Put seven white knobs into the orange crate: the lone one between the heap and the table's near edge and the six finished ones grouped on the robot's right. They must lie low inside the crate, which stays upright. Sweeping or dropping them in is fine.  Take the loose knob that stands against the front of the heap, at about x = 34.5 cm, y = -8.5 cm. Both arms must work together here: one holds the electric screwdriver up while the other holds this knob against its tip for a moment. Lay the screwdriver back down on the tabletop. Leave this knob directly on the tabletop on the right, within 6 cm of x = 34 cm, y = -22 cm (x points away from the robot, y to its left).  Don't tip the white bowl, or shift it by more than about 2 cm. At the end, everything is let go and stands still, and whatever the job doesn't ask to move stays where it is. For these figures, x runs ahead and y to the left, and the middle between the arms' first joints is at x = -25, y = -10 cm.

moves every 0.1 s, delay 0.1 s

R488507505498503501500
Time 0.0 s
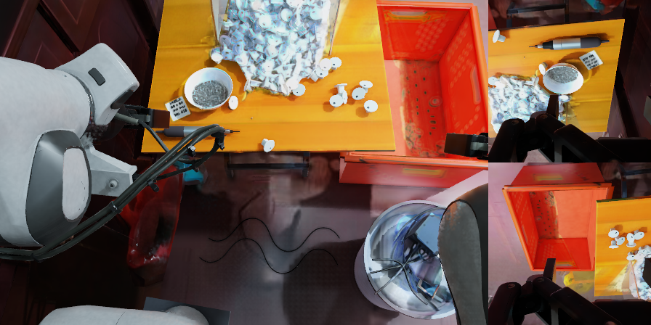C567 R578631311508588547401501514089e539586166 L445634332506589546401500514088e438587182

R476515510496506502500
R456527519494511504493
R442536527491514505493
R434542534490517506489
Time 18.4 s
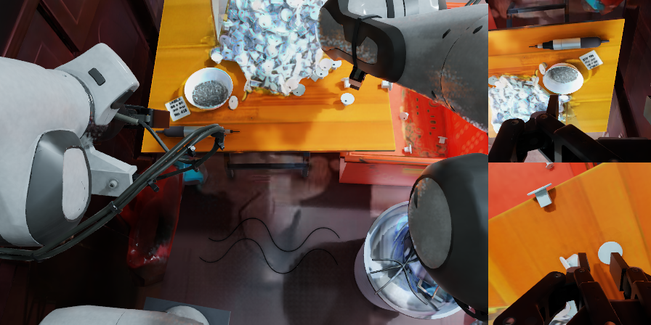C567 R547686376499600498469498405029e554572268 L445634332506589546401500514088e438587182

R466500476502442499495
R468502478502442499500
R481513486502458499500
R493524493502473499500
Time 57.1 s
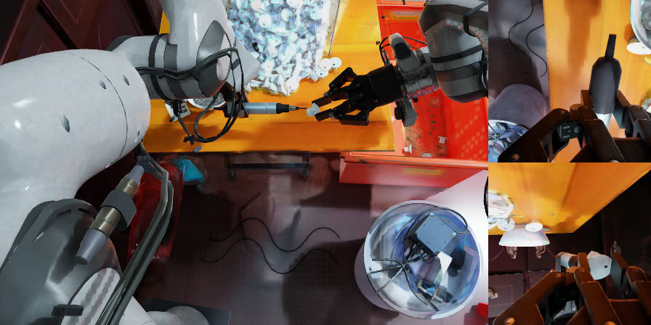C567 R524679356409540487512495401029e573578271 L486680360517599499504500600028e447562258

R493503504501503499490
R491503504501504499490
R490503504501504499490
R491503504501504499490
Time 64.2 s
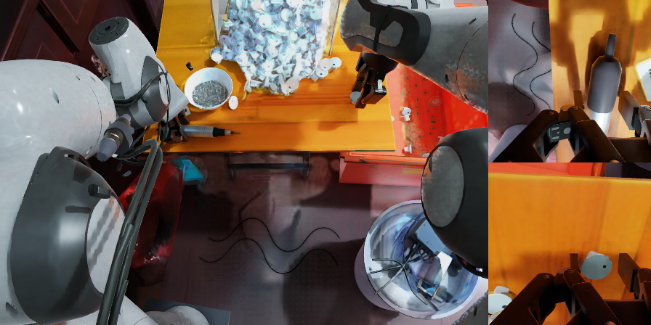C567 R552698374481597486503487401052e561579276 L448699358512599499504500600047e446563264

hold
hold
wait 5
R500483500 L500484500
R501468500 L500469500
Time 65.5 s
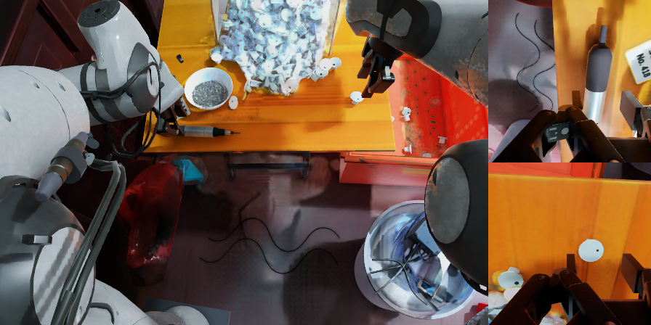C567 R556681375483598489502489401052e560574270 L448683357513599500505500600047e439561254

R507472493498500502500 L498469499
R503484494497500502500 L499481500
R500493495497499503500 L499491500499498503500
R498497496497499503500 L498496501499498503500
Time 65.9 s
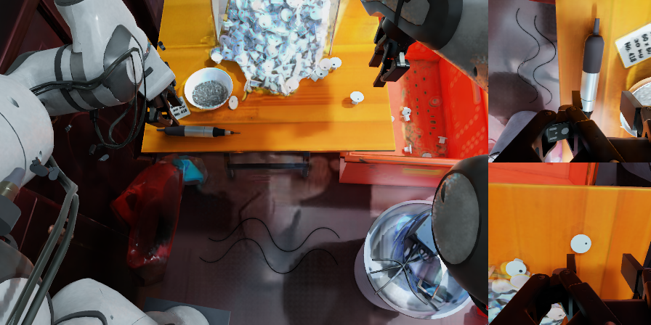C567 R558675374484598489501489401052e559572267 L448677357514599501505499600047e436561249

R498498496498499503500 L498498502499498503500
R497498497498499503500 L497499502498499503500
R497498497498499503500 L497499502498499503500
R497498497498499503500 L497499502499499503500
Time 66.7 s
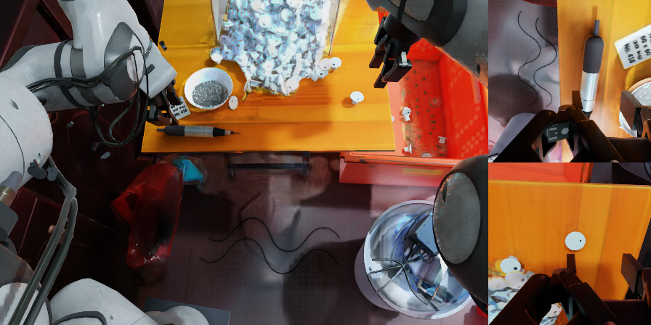C567 R558674373482597487503487401052e560572267 L448676357512599500504500600047e436561248

R499502502 L499502501
R500503502 L499502501
R500502501
hold
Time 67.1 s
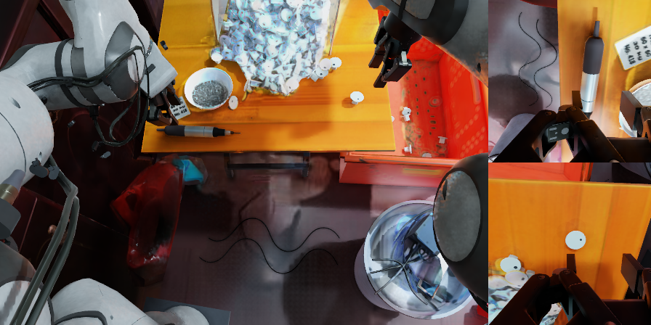C567 R558675373481597487503487401052e560573268 L448676357511599500504500600047e436561249

hold
hold
hold
hold
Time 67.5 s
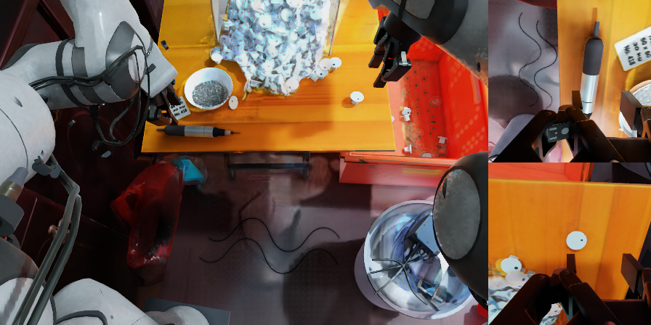C567 R558675374481597487503487401052e560573268 L448676357511599500504500600047e436561249

hold
hold
hold
hold
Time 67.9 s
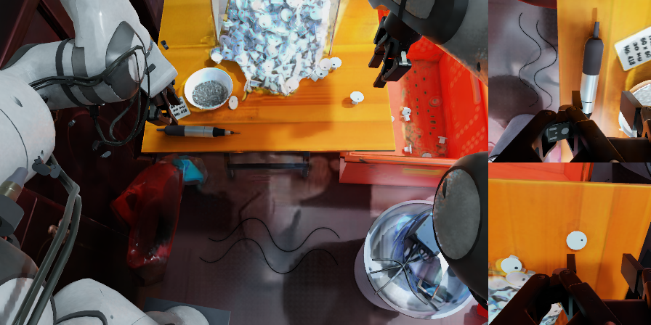C567 R558675374481597487503487401052e560573268 L448676357511599500504500600047e436561249

hold
hold
hold
hold
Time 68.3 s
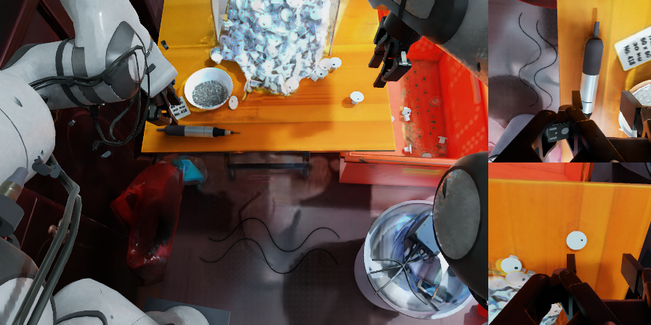C567 R558675374481597487503487401052e560573268 L448676357511599500504500600047e436561249

hold
hold
hold
hold
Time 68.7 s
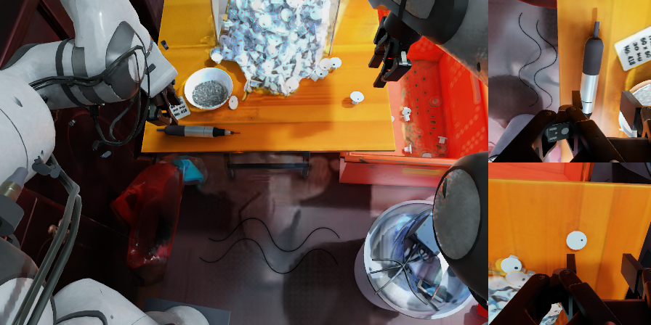C567 R558675374481597487503487401052e560573268 L448676357511599500504500600047e436561249

done
